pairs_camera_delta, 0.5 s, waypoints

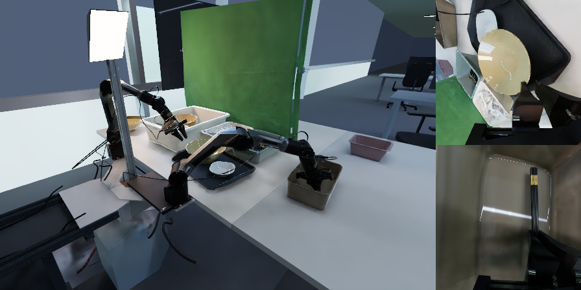R 438 184 934, 45 74 50, 77 -5 -63, 10. L -192 -42 1172, 54 79 29, -84 46 30, 19. Camera 572, 1 -91 -40

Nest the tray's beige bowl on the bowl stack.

R: position x=-1 y=-34 z=-14 rotation rx=+0.1 ry=+0.2 rz=+0.0 grip=+16 | L: position x=+10 y=+31 z=+11 rotation rx=+0.4 ry=+0.2 rz=+0.1 grip=+1
